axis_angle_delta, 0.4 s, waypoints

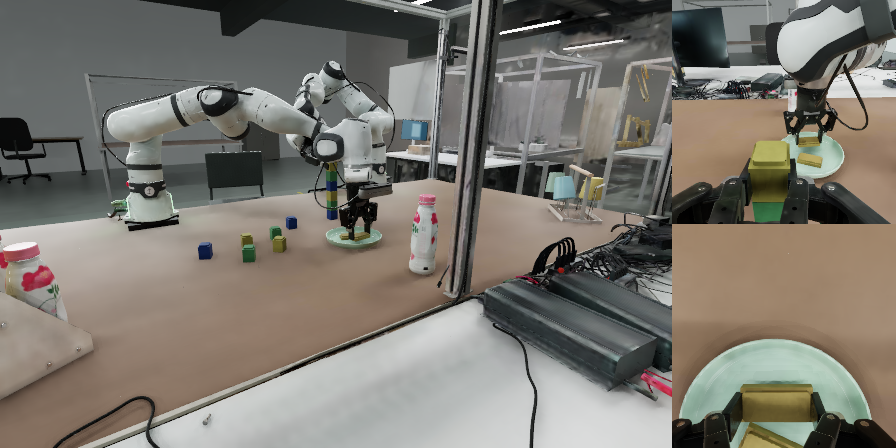R 596 5 30, 8 1 -100, 11 -99 0, 63. L 298 80 211, 96 0 -28, 0 -100 0, 32. Camera 1441 -610 386, -81 51 -29, 53 85 0

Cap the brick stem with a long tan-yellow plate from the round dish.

right position: -10.0 2.3 14.8; rotation: -0.08 0.88 -0.47 5.1; gripper: 2.3
left position: -0.1 0.1 -0.4; rotation: -0.32 0.90 0.30 0.3; gripper: 0.0
